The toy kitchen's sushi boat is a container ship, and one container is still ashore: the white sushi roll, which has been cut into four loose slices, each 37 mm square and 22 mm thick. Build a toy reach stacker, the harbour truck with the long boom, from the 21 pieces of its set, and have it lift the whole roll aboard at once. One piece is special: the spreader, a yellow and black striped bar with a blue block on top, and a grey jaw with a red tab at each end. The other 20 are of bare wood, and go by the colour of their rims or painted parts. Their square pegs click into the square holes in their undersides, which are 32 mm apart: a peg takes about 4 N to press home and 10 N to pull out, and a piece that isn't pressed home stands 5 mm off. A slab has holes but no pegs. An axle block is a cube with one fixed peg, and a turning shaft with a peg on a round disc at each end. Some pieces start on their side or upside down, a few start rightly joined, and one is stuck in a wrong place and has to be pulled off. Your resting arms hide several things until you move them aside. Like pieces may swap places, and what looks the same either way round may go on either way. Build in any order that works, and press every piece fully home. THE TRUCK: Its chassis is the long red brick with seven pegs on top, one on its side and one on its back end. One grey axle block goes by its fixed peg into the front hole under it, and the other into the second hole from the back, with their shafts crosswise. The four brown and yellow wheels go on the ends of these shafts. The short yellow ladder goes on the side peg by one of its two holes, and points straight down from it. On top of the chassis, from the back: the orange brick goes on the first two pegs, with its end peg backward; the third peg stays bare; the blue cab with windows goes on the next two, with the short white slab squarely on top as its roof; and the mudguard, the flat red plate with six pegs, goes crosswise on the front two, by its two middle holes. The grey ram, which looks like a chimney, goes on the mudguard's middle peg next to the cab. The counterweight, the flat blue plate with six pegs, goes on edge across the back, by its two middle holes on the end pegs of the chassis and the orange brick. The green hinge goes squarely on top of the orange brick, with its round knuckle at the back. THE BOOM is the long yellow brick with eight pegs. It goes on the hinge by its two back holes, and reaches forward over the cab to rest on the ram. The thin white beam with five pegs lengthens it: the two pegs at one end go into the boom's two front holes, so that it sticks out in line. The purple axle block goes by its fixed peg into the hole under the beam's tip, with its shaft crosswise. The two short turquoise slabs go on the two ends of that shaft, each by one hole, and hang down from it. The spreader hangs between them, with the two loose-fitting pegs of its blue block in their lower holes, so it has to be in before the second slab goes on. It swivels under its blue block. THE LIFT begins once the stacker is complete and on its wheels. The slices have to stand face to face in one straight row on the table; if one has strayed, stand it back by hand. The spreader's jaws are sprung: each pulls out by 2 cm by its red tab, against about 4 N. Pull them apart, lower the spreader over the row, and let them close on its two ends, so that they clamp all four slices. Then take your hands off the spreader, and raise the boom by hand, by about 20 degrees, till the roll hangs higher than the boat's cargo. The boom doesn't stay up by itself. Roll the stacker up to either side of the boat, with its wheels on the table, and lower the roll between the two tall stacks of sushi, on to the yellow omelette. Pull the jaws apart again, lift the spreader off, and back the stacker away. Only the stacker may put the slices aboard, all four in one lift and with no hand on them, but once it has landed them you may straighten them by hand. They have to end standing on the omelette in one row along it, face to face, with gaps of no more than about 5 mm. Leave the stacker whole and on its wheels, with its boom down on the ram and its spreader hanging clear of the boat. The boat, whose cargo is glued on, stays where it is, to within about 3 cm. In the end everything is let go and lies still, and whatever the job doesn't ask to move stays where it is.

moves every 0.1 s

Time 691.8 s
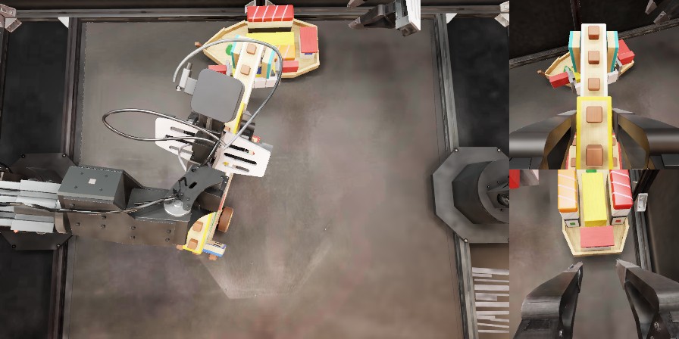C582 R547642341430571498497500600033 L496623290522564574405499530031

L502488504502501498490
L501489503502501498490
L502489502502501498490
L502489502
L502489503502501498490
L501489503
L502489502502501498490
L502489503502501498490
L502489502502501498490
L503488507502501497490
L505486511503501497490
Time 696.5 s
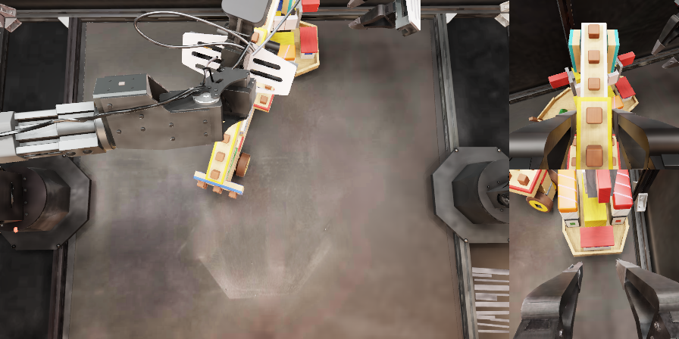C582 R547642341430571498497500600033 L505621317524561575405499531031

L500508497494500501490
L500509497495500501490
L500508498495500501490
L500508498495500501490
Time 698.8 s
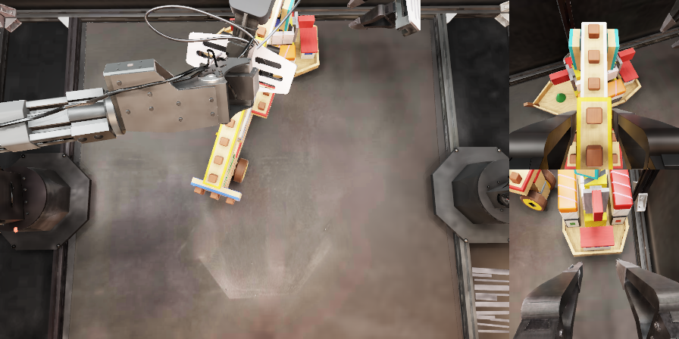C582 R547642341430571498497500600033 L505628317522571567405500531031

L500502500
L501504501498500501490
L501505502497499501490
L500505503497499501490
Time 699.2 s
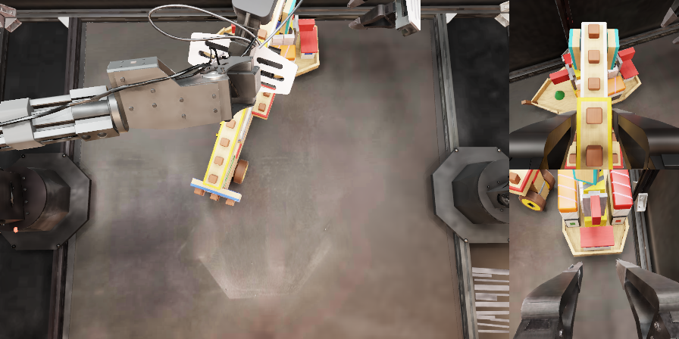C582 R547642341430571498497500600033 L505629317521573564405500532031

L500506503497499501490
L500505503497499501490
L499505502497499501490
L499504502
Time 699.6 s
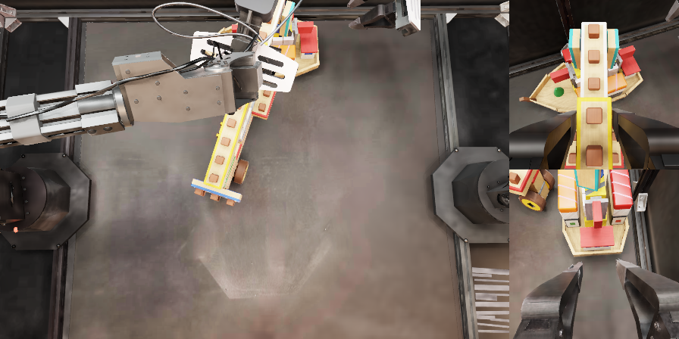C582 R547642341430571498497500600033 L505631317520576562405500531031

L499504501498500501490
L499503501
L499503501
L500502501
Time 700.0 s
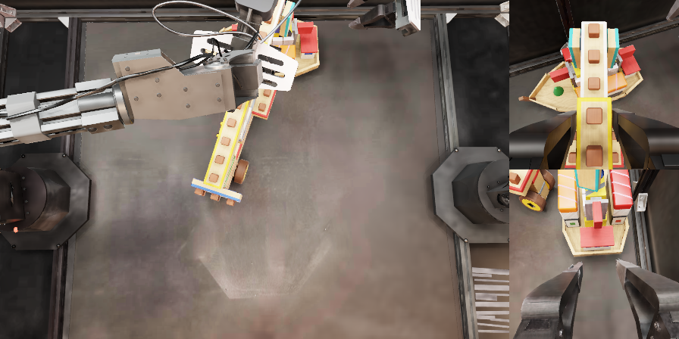C582 R547642341430571498497500600033 L505631318520576561405500531031

L500502501
L499502501
L499502500
L499502500
L499502500
L499502500
L499502500
L499502500
L499502501
L499502501
hold
hold
hold
hold
L499502500
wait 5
L499501500500500500521
L499501500500500500521
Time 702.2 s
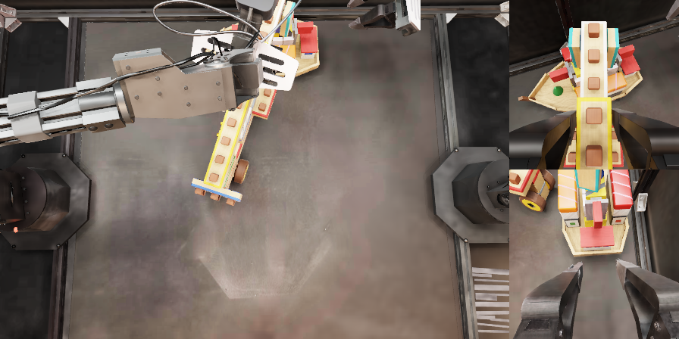C582 R547642341430571498497500600033 L505631318520577561405500531041

L500501500500500500517
hold
hold
hold
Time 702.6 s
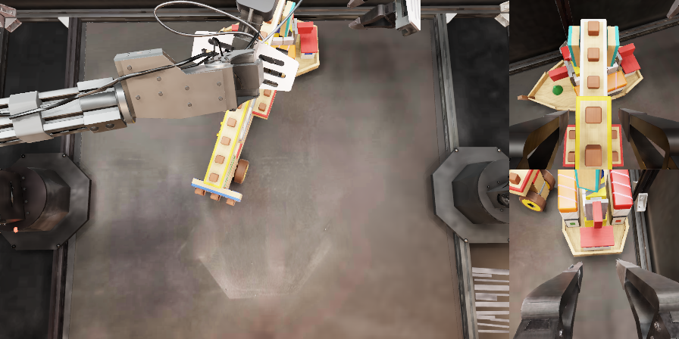C582 R547642341430571498497500600033 L505632317520577561405500531050

hold
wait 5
R494496500 L498493495
R487492501 L495487489
R477485502500499501500 L494474484500503500485
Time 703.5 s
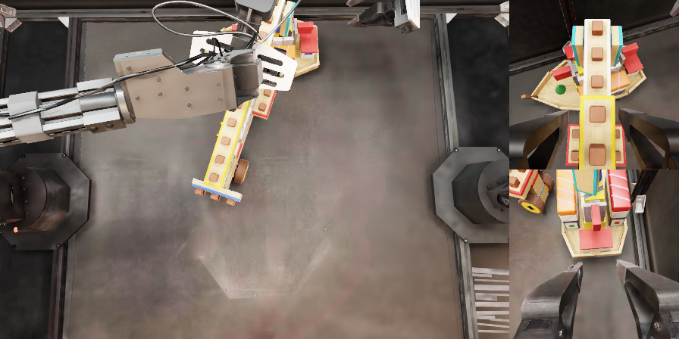C582 R546641341430571498498500600033 L504631317518577561405499531047

R469483502 L495461478501507498485
R475487501 L497466481501507498491
R477494500500498500500 L498462488501510498500
R477499502 L499458495501514498500
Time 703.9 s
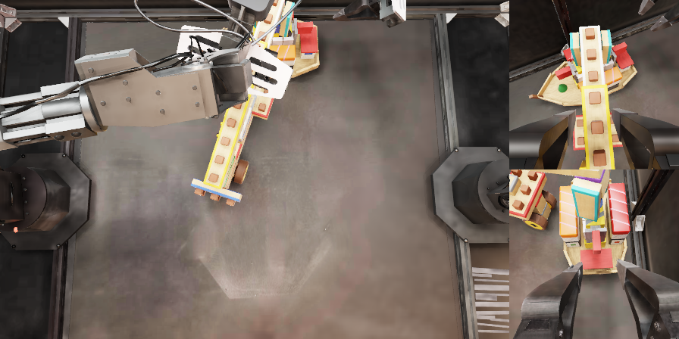C582 R538637342429571497496501600033 L503621312524577559409497541036

R478501502501498500500 L500457497501513497500
R485508501 L496461511501515496500
R492515501 L492465524501518496500
R496512502 L492474522500512496500
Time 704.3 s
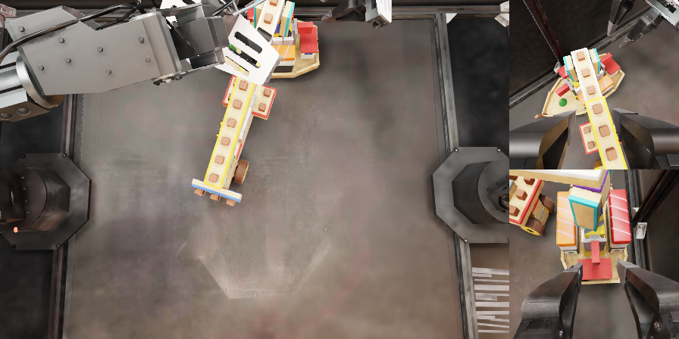C582 R534640342429571497495500600033 L502611316536576554419497558036

R497507499 L491482523500511496500
R498504499 L492488523500516497500
R498503499 L490490527500518496500
R498503498 L488492531500517495500
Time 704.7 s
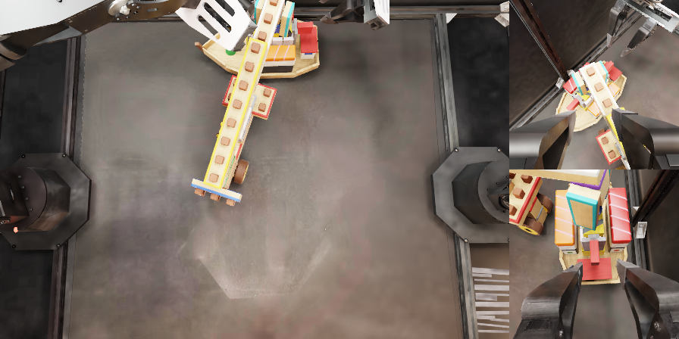C582 R534641342429571497495500600033 L498608325547575546432497573036

R498502498 L489495527500516495500
R498502498 L491497524500516496500
R498502498 L492501522499515496500
R498502499 L493504521498515496500
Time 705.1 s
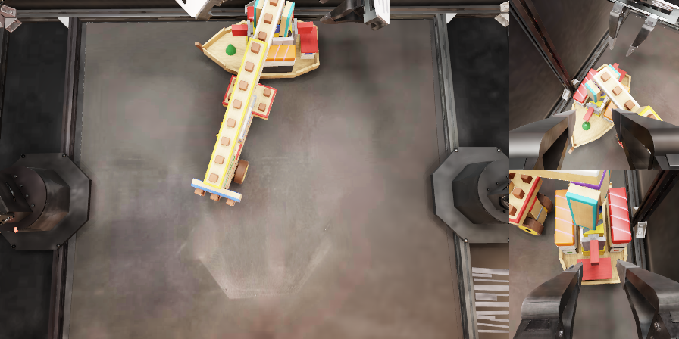C582 R534641342429571497495500600033 L494609334557574536449497586036

R498502498 L494512519498515496500
R498502499 L496520517498516496500
R499501499 L499529512498516496500
R499501499 L501534507497517497500
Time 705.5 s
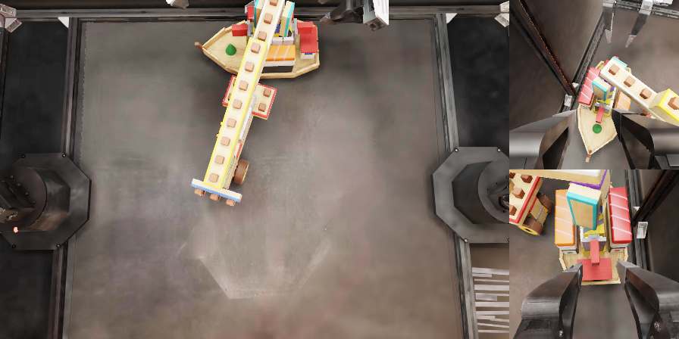C582 R533641342429571497495500600033 L491616340565572524469496595036

R499501499 L502539502497517497500
R499501499 L503540498497516497500
R499501499 L503531497496511497500
R499501499 L503526497496507497500
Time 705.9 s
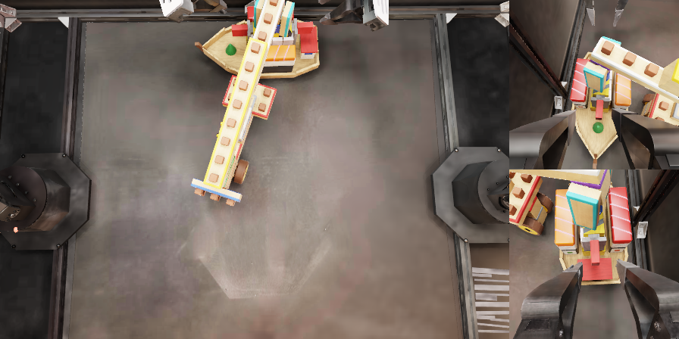C582 R533641342429571497495500600033 L491628341569572511487497599036

R499501499 L503523497497506497500
R499501499 L503522498498506498500
L503518499498504498500
L503513499497503498500
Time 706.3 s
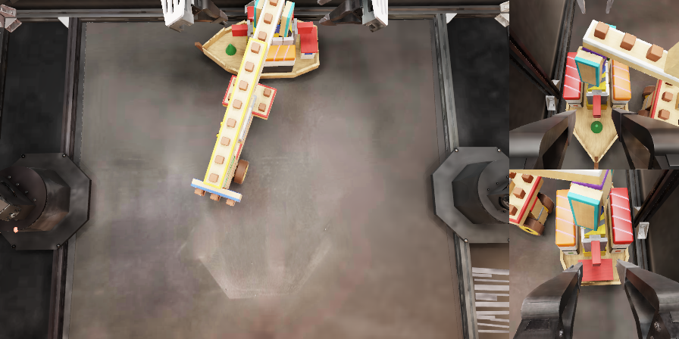C582 R533641342429571496495500600033 L491636340570572506495498600036

L502511499498501498500
L502509499
L502509499
L502509499
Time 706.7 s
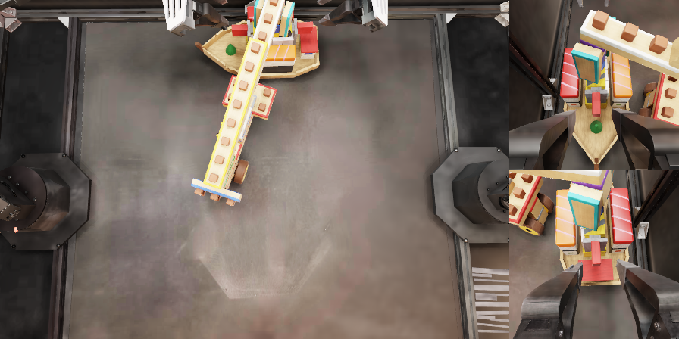C582 R533641342429571496495500600033 L491639340570571505496498600036

L502509499498499498500
L501509499498499498500
L502505499
L502503500
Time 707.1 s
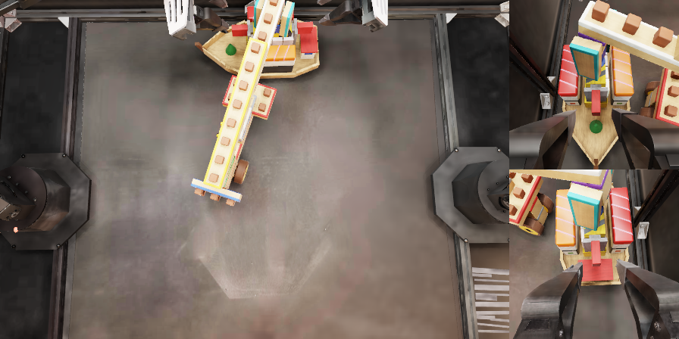C582 R533641342429571496495500600033 L491641340570571505495498600036

L502501500
hold
L502500499
L502500499
hold
R496505500 L505505499
R492511499 L509510499
R490516498 L510514499
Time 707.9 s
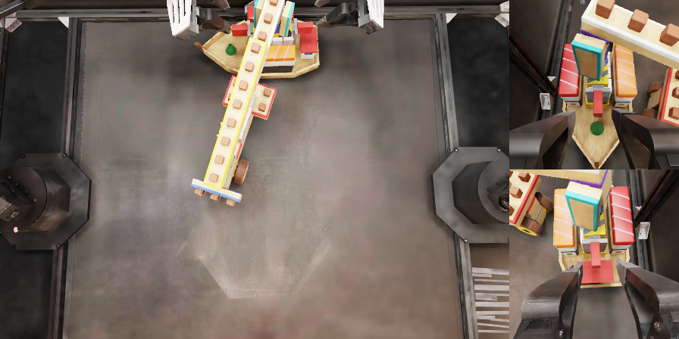C582 R532644342429571497495500600033 L492644341570571505494498600036

R491516498 L509515498
R494515499 L509513495
R496512499 L508512494
R497509499 L507509493
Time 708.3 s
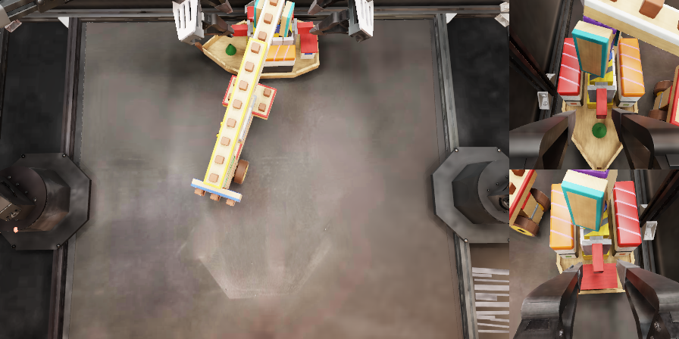C582 R530649341429571497495500600033 L493648342570571506494498600036

R498508499 L506508493
R499508499 L506507494
R499509499 L505507495
R500509500 L505507495
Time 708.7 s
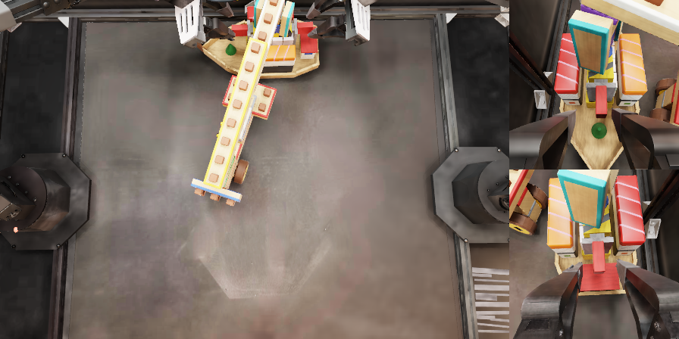C582 R529652341429571497495500600033 L493651342570571506494498600036

R499505500 L505505494
R500502499 L505503494
L505501494
L504500494
L504500494
L505500494
L505500495
L505500494
L505499494
L505499494
L505499494
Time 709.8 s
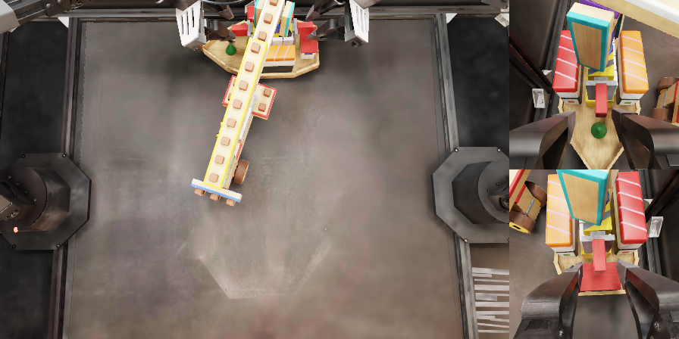C582 R530653341430571496495500600033 L493652342571571505494499600036

L505499494
L504500495
L502500497
hold
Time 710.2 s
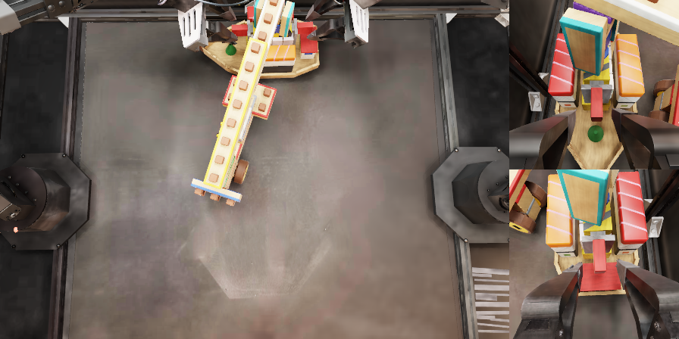C582 R529653341430571496495500600033 L494652341571570505494499600036

hold
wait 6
R500500501500501500466 L500500500499501500464
R500500500500501500466 L500500500500500500464
R500499501500501500481 L500500500500500500478
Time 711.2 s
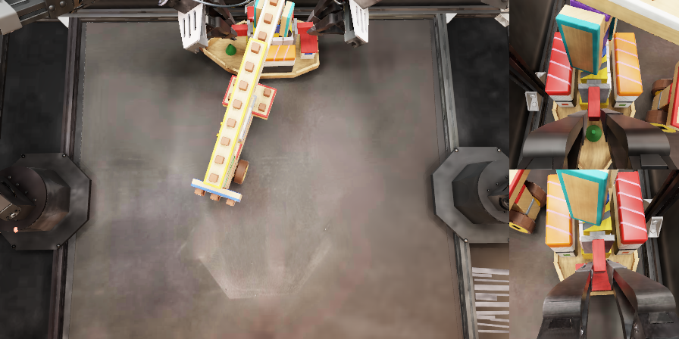C582 R529653341429571497495500600011 L494652340571570503495500600012

R500499500500500500489 L500498502500500500489
R500500500499500500489 L500498502500500500489
R500499500500500500489 L500498502501500500489
hold
L500499502
L500499502
L500499502
hold
L500499502
L500499502
L500499502
L500499502
L500498502
L500499502
L500499502
L500498502
L500499502
L500498502
hold
hold
hold
L500498501
L500498502
L500498501
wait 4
R502500500500500500504 L499499501500500499504
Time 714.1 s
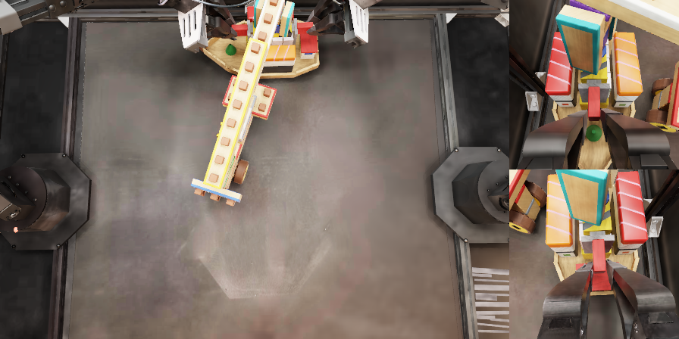C582 R529653341430571497495500600011 L494652340571571503495500600012

R503500500 L497499501
R505499501 L496499501500500500490
R506499500 L494498500
R508499500 L492498501500499500504
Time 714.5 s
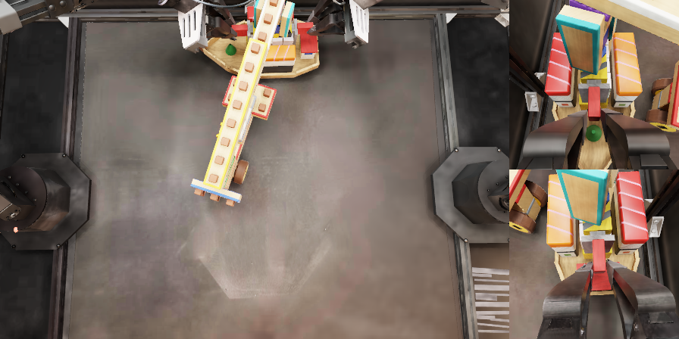C582 R530653341430571496495500600012 L494652340571571503496500600011

R510498501 L490497500
R511498502 L489497501500499500490
R511498502 L488496503
R510492504 L489490504501499500504
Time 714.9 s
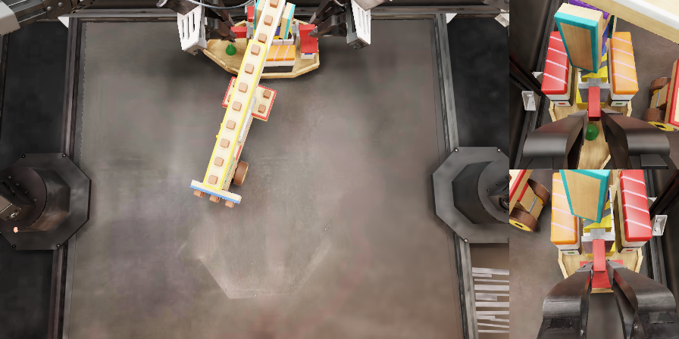C582 R530653340430571495494501600012 L494652339571570502496501600011

R509486505 L490485504
R509480505 L490479505501499500490
R508476506 L491474506
R506473506 L492471506501499500504
